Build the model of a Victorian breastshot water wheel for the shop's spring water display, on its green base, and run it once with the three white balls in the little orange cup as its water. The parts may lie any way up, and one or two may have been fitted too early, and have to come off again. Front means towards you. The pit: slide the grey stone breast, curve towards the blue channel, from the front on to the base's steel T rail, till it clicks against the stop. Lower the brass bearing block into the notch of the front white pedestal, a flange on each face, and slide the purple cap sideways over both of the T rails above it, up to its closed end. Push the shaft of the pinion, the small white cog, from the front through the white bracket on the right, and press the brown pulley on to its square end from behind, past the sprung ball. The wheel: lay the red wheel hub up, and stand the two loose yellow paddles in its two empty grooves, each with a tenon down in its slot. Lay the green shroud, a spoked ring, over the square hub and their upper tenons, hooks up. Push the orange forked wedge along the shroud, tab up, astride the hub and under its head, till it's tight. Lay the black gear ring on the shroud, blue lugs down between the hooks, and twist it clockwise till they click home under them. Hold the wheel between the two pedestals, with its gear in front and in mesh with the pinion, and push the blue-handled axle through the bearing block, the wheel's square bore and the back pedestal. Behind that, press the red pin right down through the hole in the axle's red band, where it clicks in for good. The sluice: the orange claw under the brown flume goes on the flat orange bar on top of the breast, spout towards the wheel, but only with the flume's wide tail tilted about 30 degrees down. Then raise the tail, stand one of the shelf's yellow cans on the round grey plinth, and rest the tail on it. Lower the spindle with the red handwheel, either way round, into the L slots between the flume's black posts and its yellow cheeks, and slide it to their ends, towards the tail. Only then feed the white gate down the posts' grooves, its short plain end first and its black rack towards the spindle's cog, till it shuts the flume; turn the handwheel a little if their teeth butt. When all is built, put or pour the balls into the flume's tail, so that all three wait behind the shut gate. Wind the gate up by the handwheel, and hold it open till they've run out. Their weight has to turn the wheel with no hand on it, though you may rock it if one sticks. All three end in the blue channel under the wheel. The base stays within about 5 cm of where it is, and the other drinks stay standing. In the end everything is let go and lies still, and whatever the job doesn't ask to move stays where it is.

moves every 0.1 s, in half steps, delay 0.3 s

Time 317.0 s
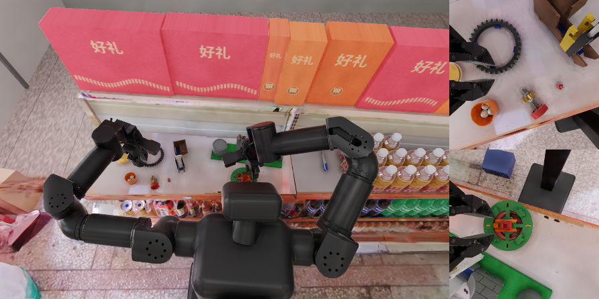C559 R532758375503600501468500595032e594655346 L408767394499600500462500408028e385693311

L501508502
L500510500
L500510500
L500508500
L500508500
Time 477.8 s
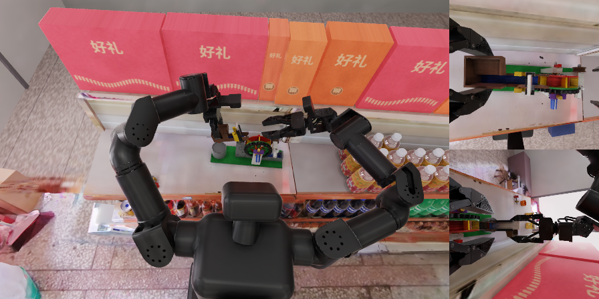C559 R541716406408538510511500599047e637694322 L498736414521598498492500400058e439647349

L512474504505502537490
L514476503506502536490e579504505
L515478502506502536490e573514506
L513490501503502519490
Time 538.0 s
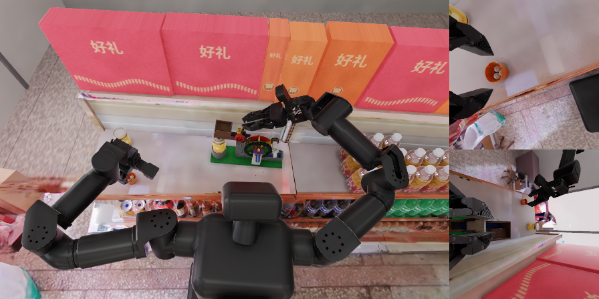C559 R521710408413549509510500600025e627690336 L399759374476597511458500409065e383687287

R500512500
R500514500
R501514497
R501510497
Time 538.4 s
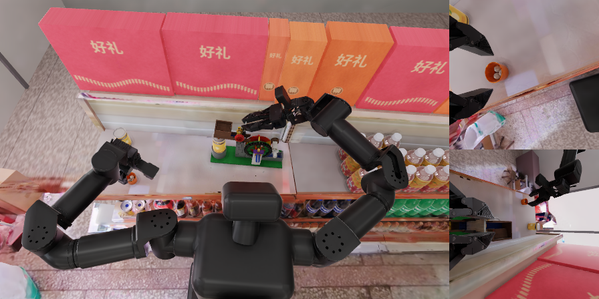C559 R521711408413549509510500600025e627690336 L399759374476597511458500409065e383687287

R500510500
R500514500
R500514500
R499514498
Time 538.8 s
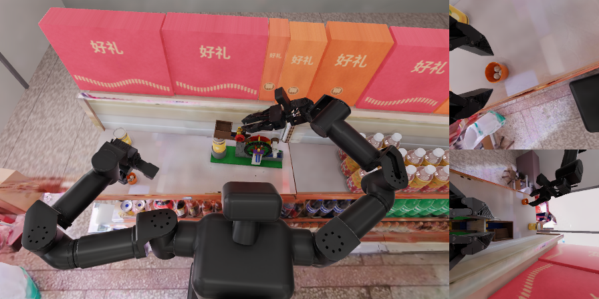C559 R521713408413549509510500600025e627691335 L399759374476597511458500409065e383687287

R499510498
R500508500
R500506500
R502506499
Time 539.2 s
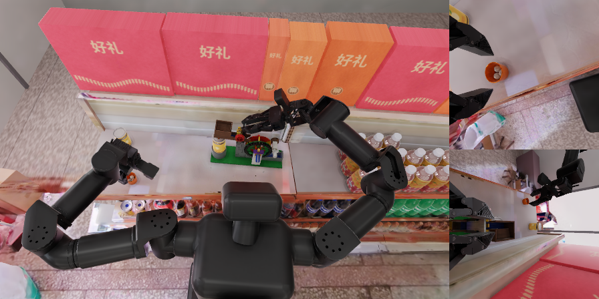C559 R521714408413549509510500599025e627692335 L399759374476597511458500409065e383687287

R502506499
R502506499
R500506500
R500506500
R499506498
R499506498
R500506500
R500506500
R499506498
R499506498
R500506500
R500506500
R499506498
R499506498
R500506500
R500506500
R499506498
R499506498
R500506500
R500506500
R499506498
R499506498
R500506500500500500514
R500506500500500500513
R502506499499500498510
hold
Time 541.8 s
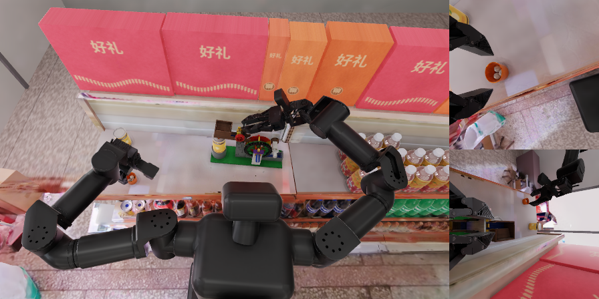C559 R521715408413549509510500600026e627692335 L399759374476597511458500409065e383687287

hold
hold
hold
R515476498
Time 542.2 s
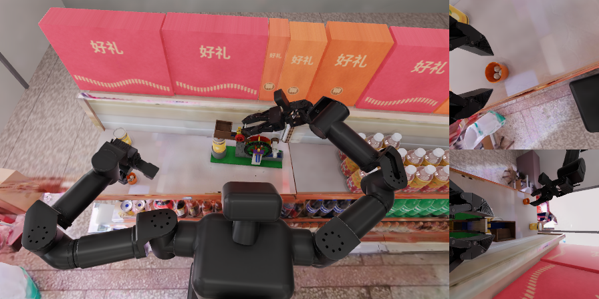C559 R521715408413549509510500599036e627692335 L399759374476597511458500409065e383687287

R530452495
R523458502
R508480505
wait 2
L498508501
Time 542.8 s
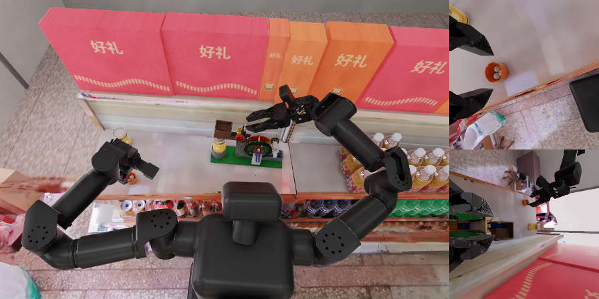C559 R525710407414550509510500600036e628689334 L399759374476597511458500409065e383687287

L497516502
L494520502
L495518503
L497516502
L497516502
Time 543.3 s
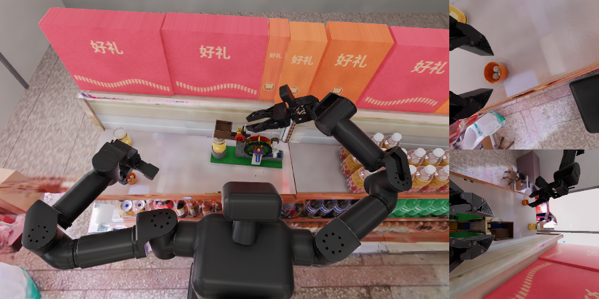C559 R525710407414550509510500600036e628689334 L399761374476597511458500409065e383687287

L497514502
L497512502
L497512502
L498510501
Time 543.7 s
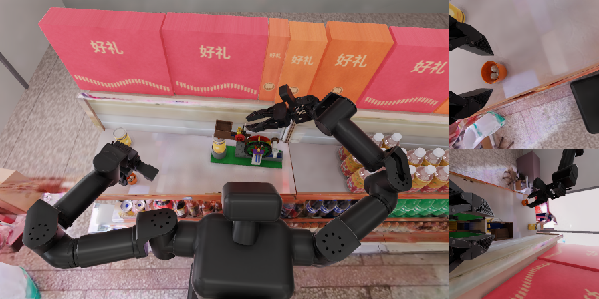C559 R525709407414550509510500600036e628689334 L398764374476597511458500409065e383687288

L498510501
L499508503
L498508501
L498508501
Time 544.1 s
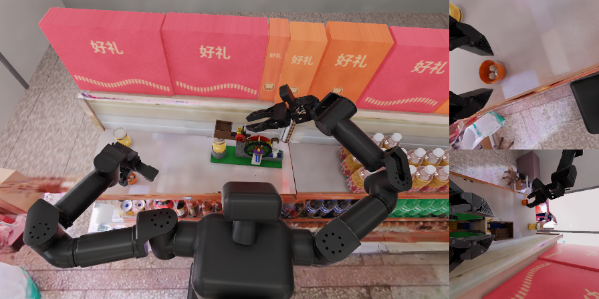C559 R525709407414550509510500600036e628689334 L397766374476597511458500409065e383688288

L498508501
L498508501
L498508504
L498508504
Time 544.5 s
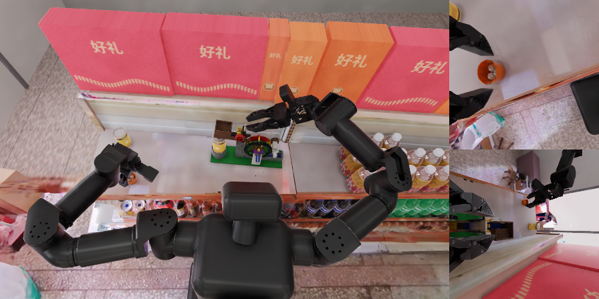C559 R525709407414550509510500600036e628689334 L397767375476597511458500409065e383688288

L499508503
L498508501
L498508501
L498506501
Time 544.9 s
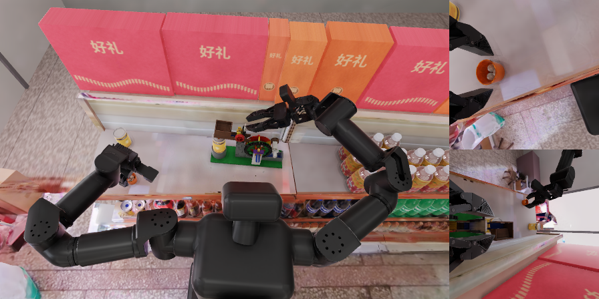C559 R525709407414550509510500600036e628689334 L397769375476597511458500409065e383688289

L500504500500500500473
L501502502500500500472
L501502502500500500479
L501502502500500500489
